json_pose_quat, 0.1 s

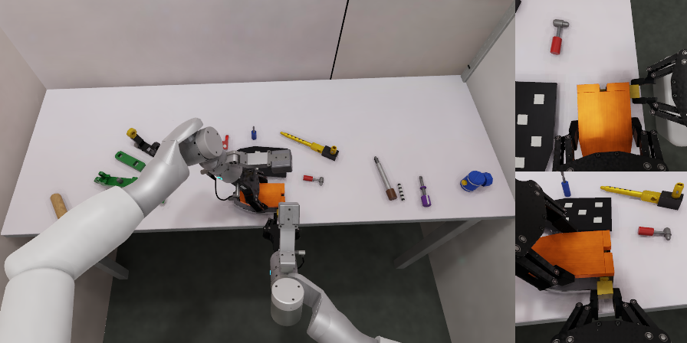R 460 -55 28, 86 -1 -50, -1 -100 0, 17. L 512 -13 57, 0 -49 -87, -100 1 0, 64. Camera 147 -7 867, 47 1 -88, 0 -100 -1
{"right": {"position": [0.460, -0.055, 0.028], "rotation": [0.001, 0.867, -0.005, 0.498], "gripper": 0.017}, "left": {"position": [0.512, -0.013, 0.057], "rotation": [0.179, 0.682, -0.686, 0.180], "gripper": 0.064}}

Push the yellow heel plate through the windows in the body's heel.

{"right": {"position": [0.462, -0.055, 0.028], "rotation": [0.001, 0.868, -0.005, 0.497], "gripper": 0.000}, "left": {"gripper": 0.023}}
